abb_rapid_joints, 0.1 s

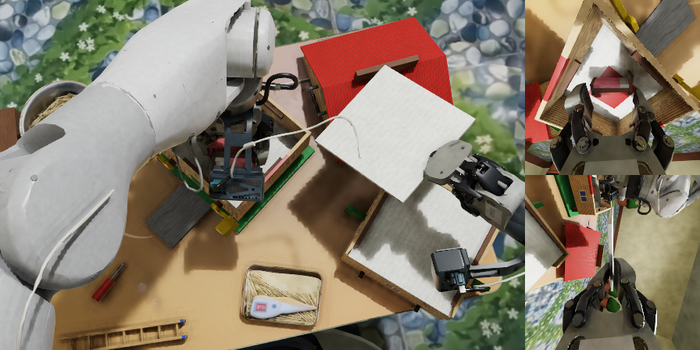R joints -54 11 5 -130 -120 21 3, 345 -229 196, 73 61 -30, 23 20 95, 5. L joints 4 -104 51 -41 118 -23 63, 432 10 60, -22 3 -97, 17 99 -1, 73. Camera 164 8 949, 25 -4 -97, -14 -99 0
T_ROB_R: MoveAbsJ [-54.4,11.4,5.0,-130.3,-119.9,21.4,3.2], vmax, fine, tool0;
T_ROB_R: g_MoveTo 4.8;
T_ROB_L: MoveAbsJ [3.5,-103.8,51.0,-40.5,117.5,-23.0,63.4], vmax, fine, tool0;
T_ROB_L: g_MoveTo 72.9;

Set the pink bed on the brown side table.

T_ROB_R: g_MoveTo 0.0;
T_ROB_L: MoveAbsJ [4.7,-103.7,49.2,-39.3,121.0,-23.3,64.6], vmax, fine, tool0;
T_ROB_L: g_MoveTo 47.5;
